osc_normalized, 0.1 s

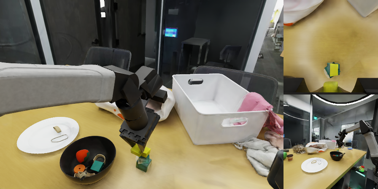R 428 -157 113, 46 -5 -89, -16 -99 -3, 26. Camera 90 -300 483, 83 32 -46, 37 -93 1

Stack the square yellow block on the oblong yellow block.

[0.000, 0.003, 0.001, -0.003, 0.001, 0.005, 1.00]
